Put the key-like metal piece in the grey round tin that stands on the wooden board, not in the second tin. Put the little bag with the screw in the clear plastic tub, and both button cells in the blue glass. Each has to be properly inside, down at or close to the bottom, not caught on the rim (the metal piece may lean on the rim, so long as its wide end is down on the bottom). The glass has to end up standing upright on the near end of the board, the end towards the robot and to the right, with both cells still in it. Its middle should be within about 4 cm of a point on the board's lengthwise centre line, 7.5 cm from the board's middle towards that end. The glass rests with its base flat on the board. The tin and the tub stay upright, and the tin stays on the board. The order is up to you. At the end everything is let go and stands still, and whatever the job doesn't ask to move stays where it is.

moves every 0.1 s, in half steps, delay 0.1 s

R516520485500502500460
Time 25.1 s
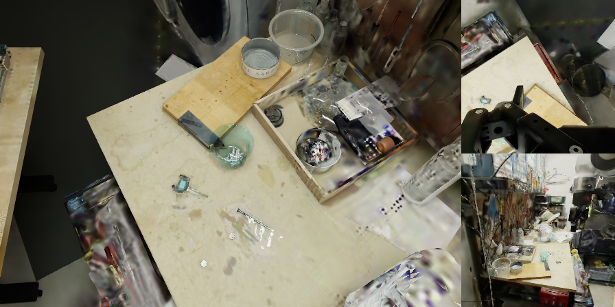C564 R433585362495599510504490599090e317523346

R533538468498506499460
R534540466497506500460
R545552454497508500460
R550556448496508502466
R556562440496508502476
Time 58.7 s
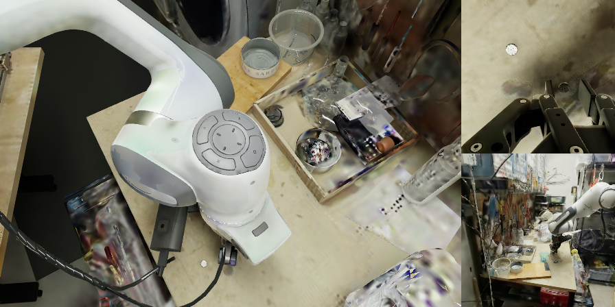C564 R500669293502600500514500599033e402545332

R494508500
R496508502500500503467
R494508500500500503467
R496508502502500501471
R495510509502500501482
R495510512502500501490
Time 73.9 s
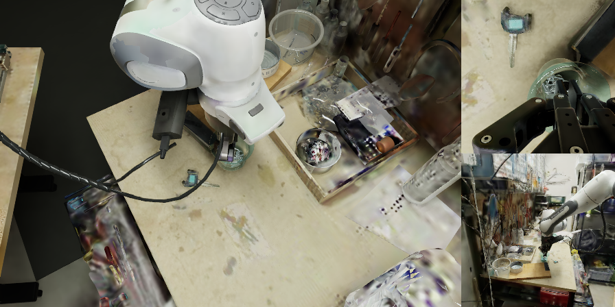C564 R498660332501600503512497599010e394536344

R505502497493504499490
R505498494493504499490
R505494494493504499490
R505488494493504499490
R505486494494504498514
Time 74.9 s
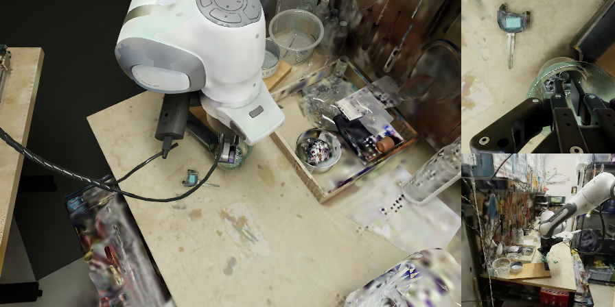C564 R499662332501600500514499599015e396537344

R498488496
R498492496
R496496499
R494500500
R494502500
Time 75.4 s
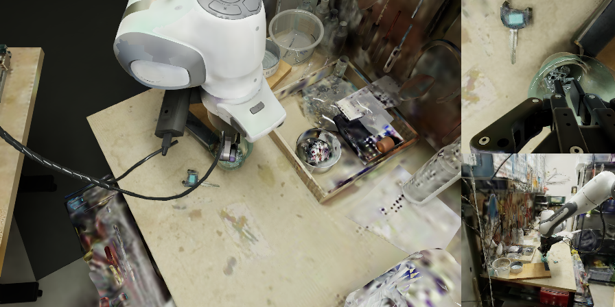C564 R500660331502600499514500599015e395537344

R496502502
hold
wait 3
R500484500
R500468500
R500444500
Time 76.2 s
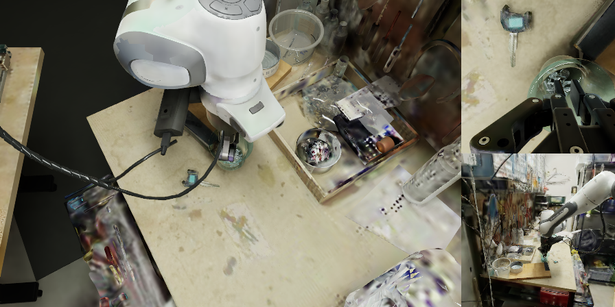C564 R499660331501600499514500599015e394536344

R500424500
R485438503501500498540
R471458504501500498540
R455484506500500500540
R444502507500500500540
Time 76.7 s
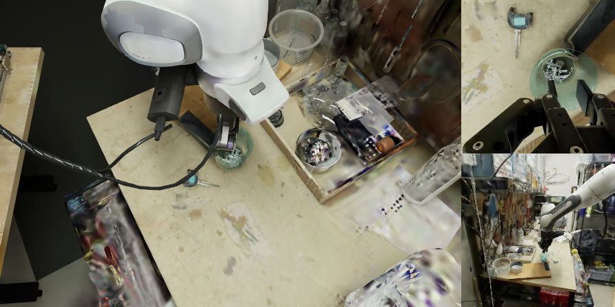C564 R498649331501600500514500599038e389532345

R440512509500500500540
R443514509501500498540
R454518508501500496531
R464522506500500494522
R475536505500500494511
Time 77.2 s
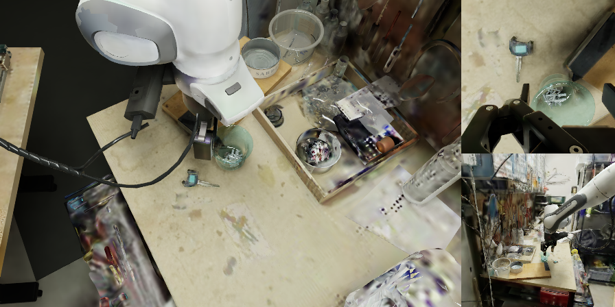C564 R489651333499600500514500599088e385530345

R483550504
R506552500
R527550496
R531540498
R544530495
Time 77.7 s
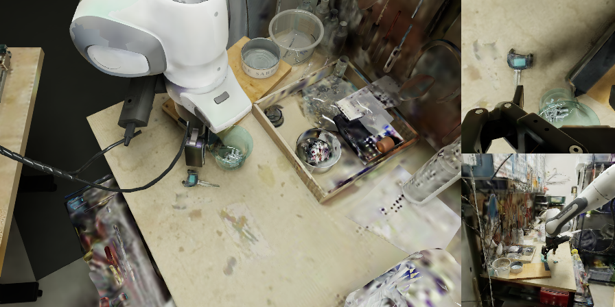C564 R487657333499600500514500599090e385530345

R551522496
R555516494
R552516494
R546516495
R541516495
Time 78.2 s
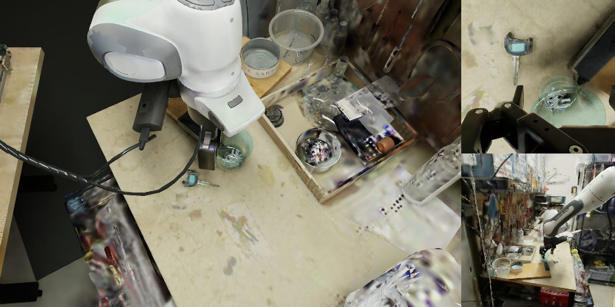C564 R492658332501600499514500599090e389533345

R535516496
R535516496
R532514496
R525514498
R520514498
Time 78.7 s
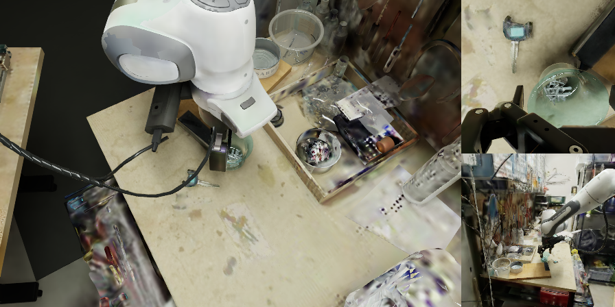C564 R496659332501600499513501599090e392534345

R514514499
R513514498
R511512499
R511512499
R508508499
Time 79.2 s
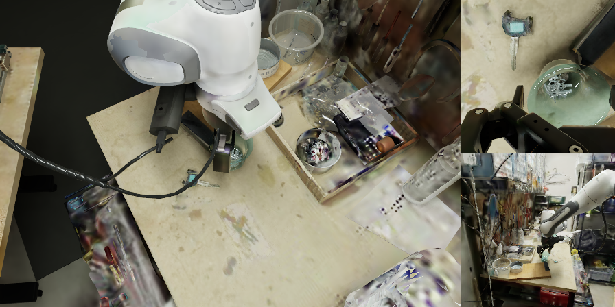C564 R498660331501600499513501599090e394535345

R506506500
hold
hold
hold
R497496503
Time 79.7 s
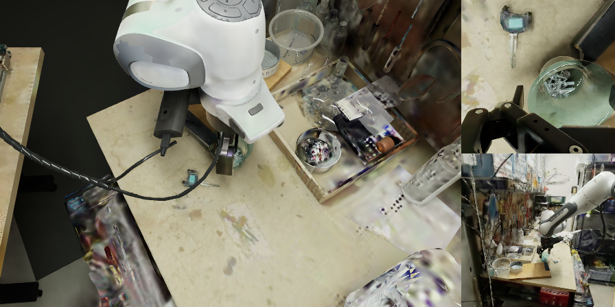C564 R499661331501600500515500599090e395537344

R497498503
R497498503
R497498503
R497498503
R496498502
R497498500
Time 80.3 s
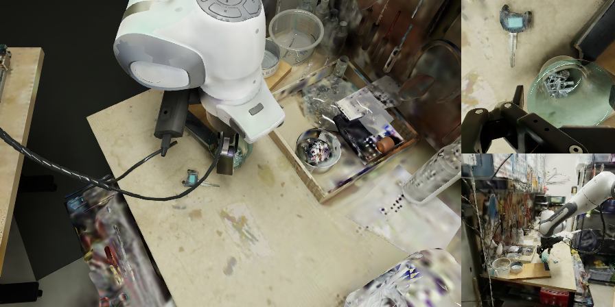C564 R499661331501600500514500599090e395537344

R497498500
R497498500
R497498500
R497498500
R497498500
R497498500
R497498500
R497498500500500500460
R497498500500500500460
R497498500500500500460
R497498500500500500460
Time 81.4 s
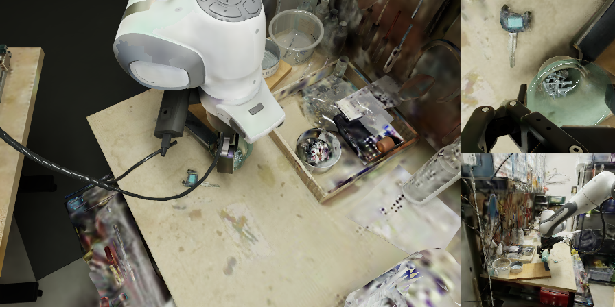C564 R499661331501600500514500599083e395537344

R497498500500500500460
R497498500500500500460
hold
hold
hold
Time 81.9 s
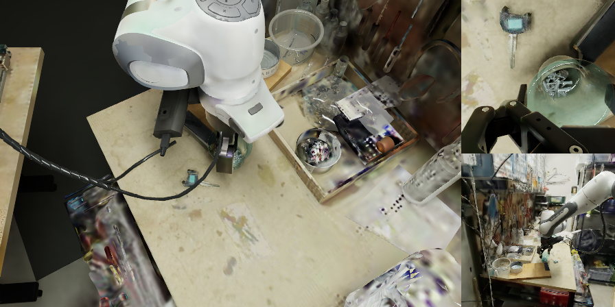C564 R499661331501600500514500599083e394536344

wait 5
R499472502
R499444504
R485434530
R476436553
R468450568
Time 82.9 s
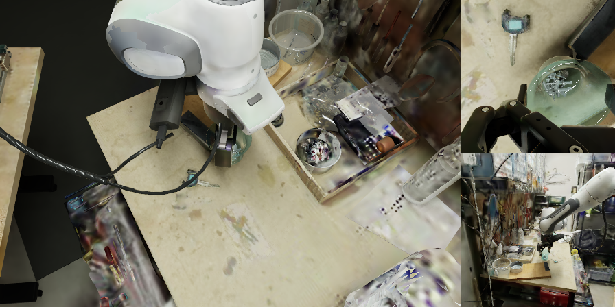C564 R498654333501600501513499599083e391534345

R460474581
R453490586
R453500583
R466502558494504500490
R474512546494504498490
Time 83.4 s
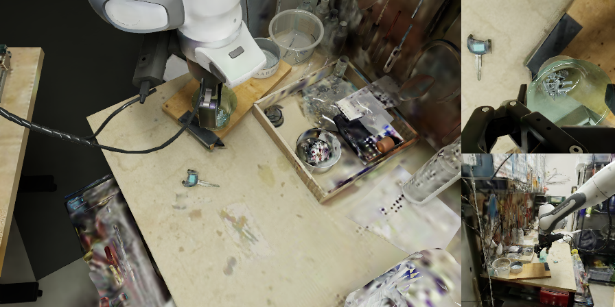C564 R490649350499600503512498599083e384529348

R481518534495504496490
R486524532494504495490
R490524531494504495490
R492520528494504495490
R496516523495504496490
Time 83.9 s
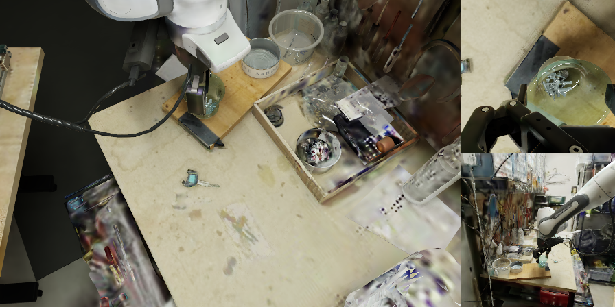C564 R486653356499600502512498599083e382528350

R500510516495504496490
R505512507495504496490
R509514502494504495490
R510520501495504493490
R510524501495504493490
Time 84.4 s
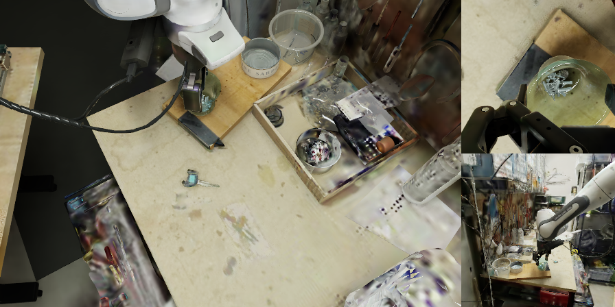C564 R484655359499600502512498599083e382528350

R512520502495504496490
R513516500495504496490
R517512501495504496490
R517512501495504496490
R517512501495504496490
R517512501495504496490
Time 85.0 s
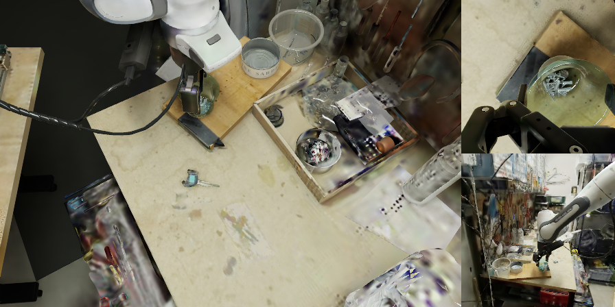C564 R484656359499600502512498599083e382528350

R514512502
R513510500
R510508498
R508506497
R505506497
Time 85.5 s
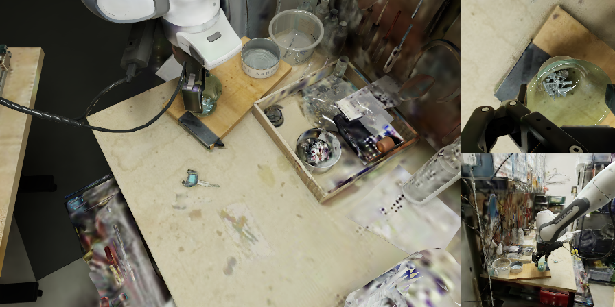C564 R485656359501600500514500599083e383529351

R505506497
R503506497
R501506498
R500506497
R498506499
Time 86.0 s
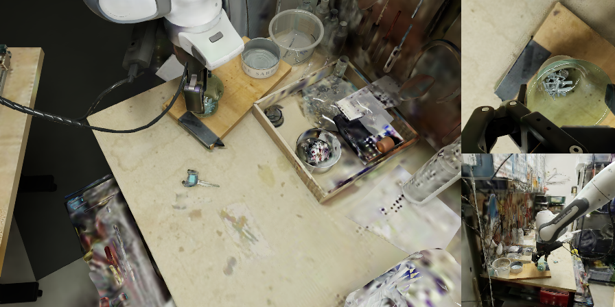C564 R486656359501600500514500599083e383529351

R498506499
R498506499500500500514
R498506499500500500507
R498506499500500500507
R498504499
R499494502
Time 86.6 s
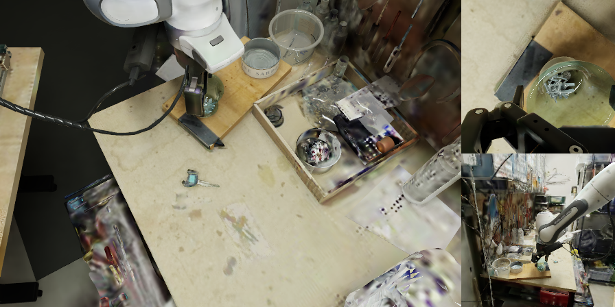C564 R486658358501600500514500599090e384529351

R500486503
R500484503
R497486503
R493488502
R492490501
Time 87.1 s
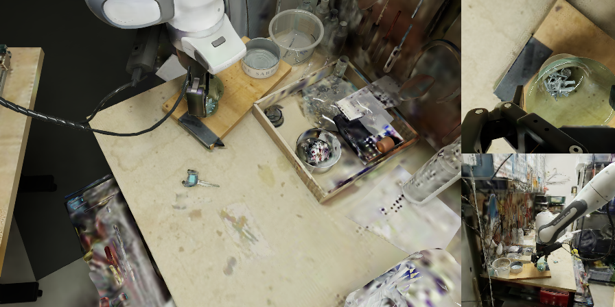C564 R487658359502600500514500599090e385530351

R490494502
R489496501
R489500501
R489502501
R492502501
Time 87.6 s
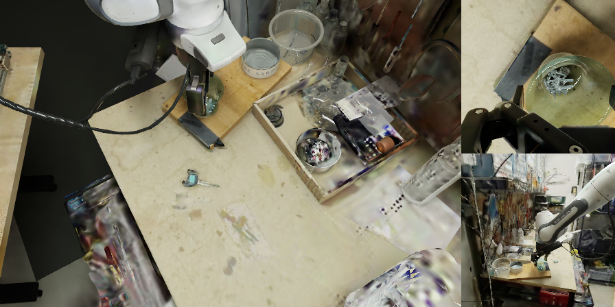C564 R487657359502600500514500599090e384529351

R494500500
hold
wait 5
R485490503
R468480504
R461446506
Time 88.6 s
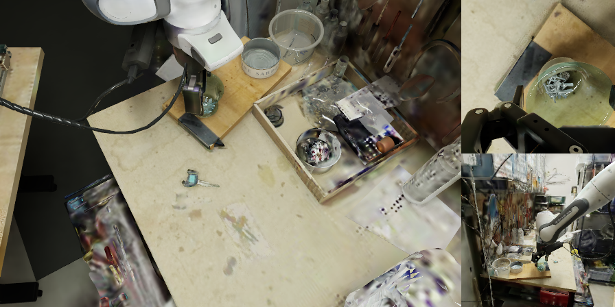C564 R485657359501600500514500599090e381528351

R459414505
R468410476
R477422446
R485450440
R498480422500500500460
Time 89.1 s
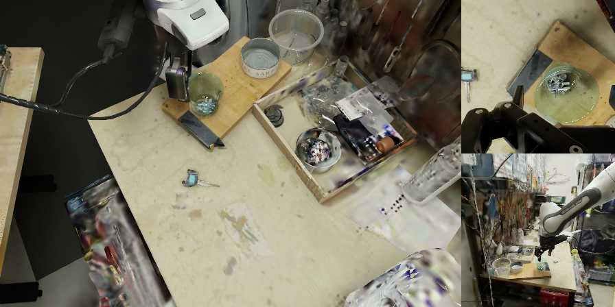C564 R480644357501600500515500599090e373524350

R509500413500500500460
R517510404502500501460
R518510421502500501460
R525518421502500501466
R532524422502500501476
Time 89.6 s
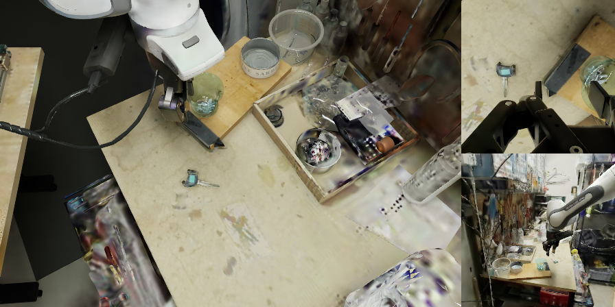C564 R479642341502600499517501599049e371523347

R541530414502500501487
R544528427
R545544428
R547558432503500500500
R548572428
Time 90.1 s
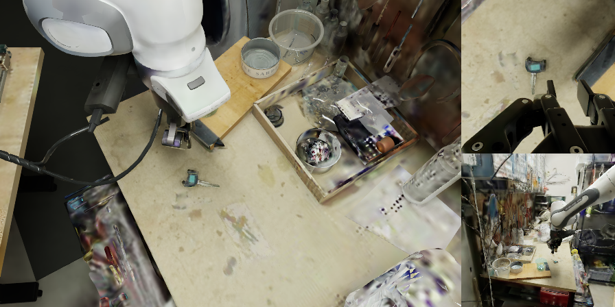C564 R481646327500600499519501598030e376525344

R547562442
R543572455503500497500
R542576470
R538576477
R534572479
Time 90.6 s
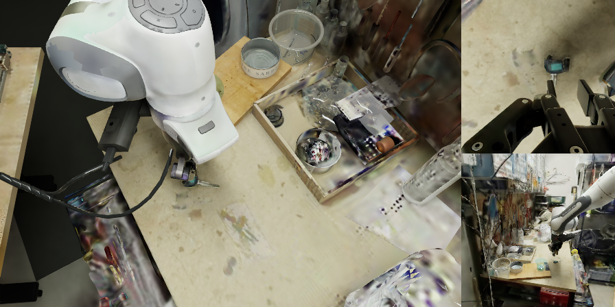C564 R483657320499600500520501598030e383529343

R533560480
R531550482
R531542485
R530536486
R530532486
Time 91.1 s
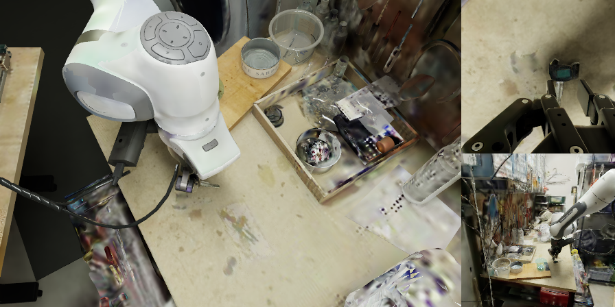C564 R483664319499600500520501598030e388532342

R529530488
R529526488
R529526488
R529524488
R528524489
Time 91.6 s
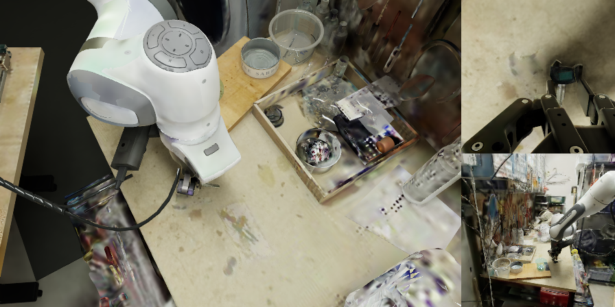C564 R484667319499600500520501598030e390533342

R528522489
R528522489
R528522489
R528522489
R528522489
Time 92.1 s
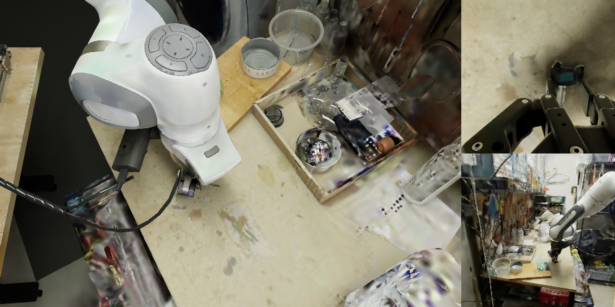C564 R484668319499600500520501598030e391533342

R528520489
R528520489
R528520489
R528520489
R522520490
R516516493
R510506498
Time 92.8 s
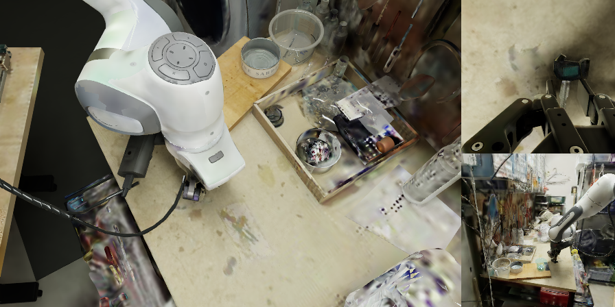C564 R486669318501600500519500598030e392535341

R502506501
R497506503
R495506503
R495506503
R495508503500502500470
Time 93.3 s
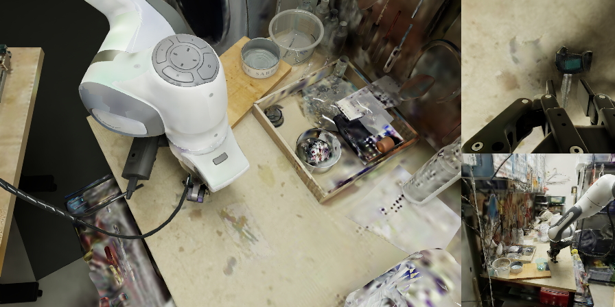C564 R488669318501600500519500598030e393535341

R495508503500502500470
R495508503500500500474
R492508506502500501484
R491504508500500503490
R491504508500500503490
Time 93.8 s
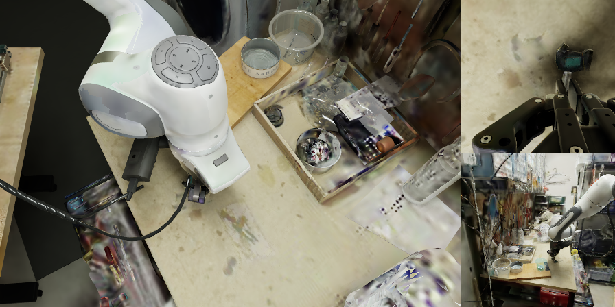C564 R488669317502600500520500598011e393535341

R491504508500500503490
R491504508
R491504508
R491504508
R496474507501498498490
R503444508500496494490
R512400510499494489490
R521358510499492486490
R525336532498490480490
R527334555498488480490
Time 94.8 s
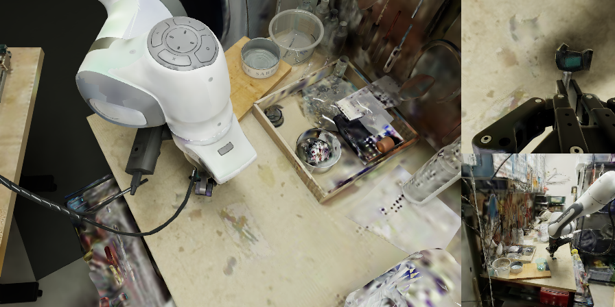C564 R493660318508600500517499599010e390533342

R520374578499488483490
R516416590498490487490
R513450593496492489490
R504472566497496495490
R506480563497498492490
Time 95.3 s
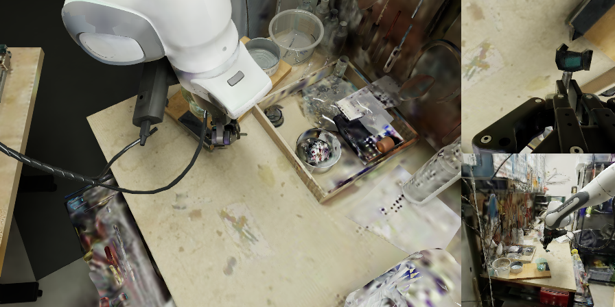C564 R501643332518598501509497600010e382528345

R511482564495498490490
R517482575495498488490
R512486563495500490490
R515488565495500490490
R518490568495500490490
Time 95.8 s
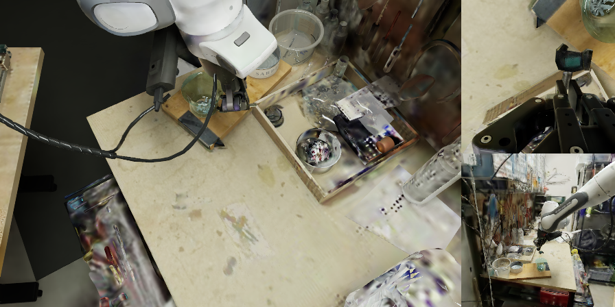C564 R506642346524597502505497600010e383529348

R524490576495498488490
R519488561495500490490
R524488565496500489490
R529486567496498489490
R536484578498498487490
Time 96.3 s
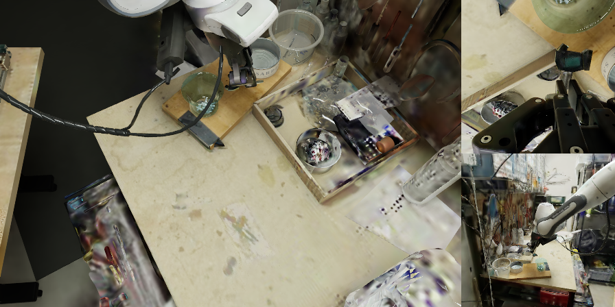C564 R509643358529596502502498600010e385530351

R529484562498498490490
R531486566496500489490
R534486568496498489490
R539486581495498488490
R531486566496500489490
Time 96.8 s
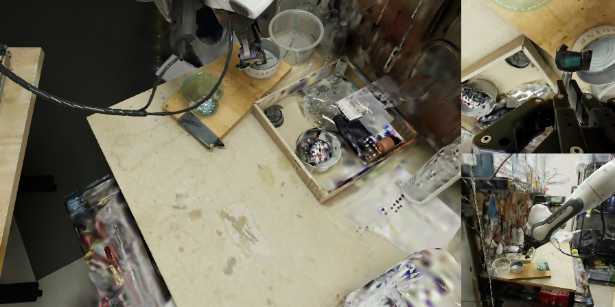C564 R514642371534594502499498600010e388532354

R530506560496498489490
R530524552496498486490
R529534546496496483490
R524528536496498486490
R516528521497500492490
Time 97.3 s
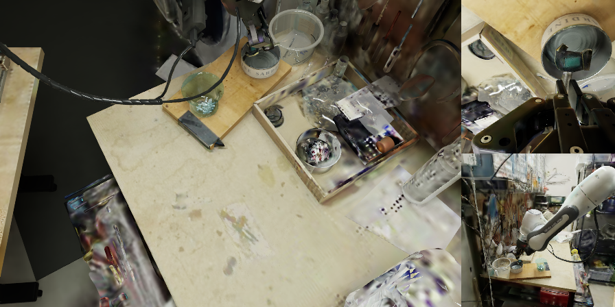C564 R519648383540592503495499600010e392535357

R508520509497502495490
R504514501497502495490
R503510500497502495490
R501502498497502495490
R497500500
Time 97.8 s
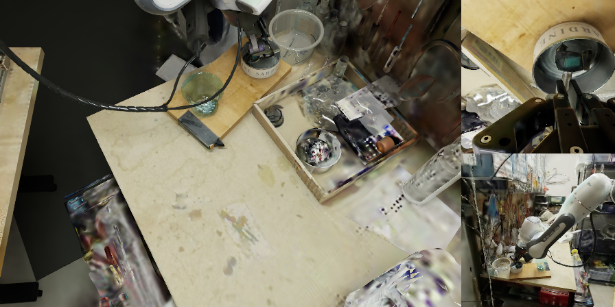C564 R520655385541591503494499600010e396539359

R494496500
R489496501
R486498501
R484498500
R484494500
